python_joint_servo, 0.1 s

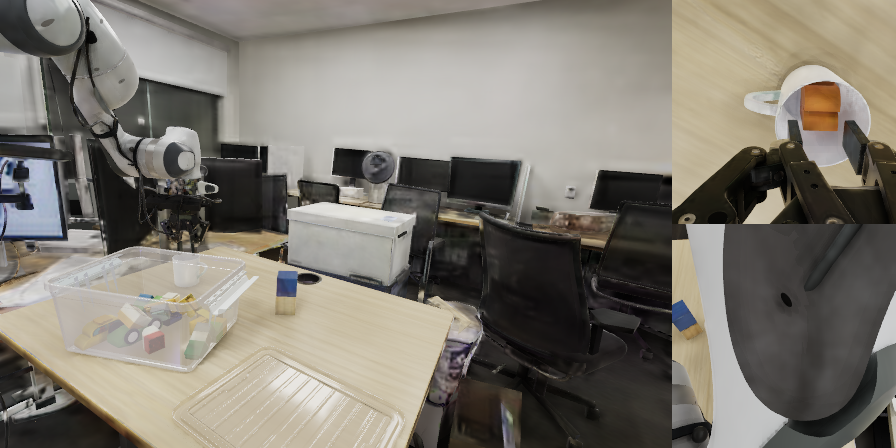R joints 16 36 11 -98 -9 135 -7, 610 288 102, 2 0 -100, -64 77 -1, 35. Camera 123 -577 433, 80 56 -24, 59 -81 7
arm.servo_j([0.271, 0.628, 0.195, -1.714, -0.165, 2.354, -0.128])
arm.gripper.move(0.035)

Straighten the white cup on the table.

arm.servo_j([0.244, 0.541, 0.215, -1.788, -0.124, 2.320, -0.140])
arm.gripper.move(0.036)
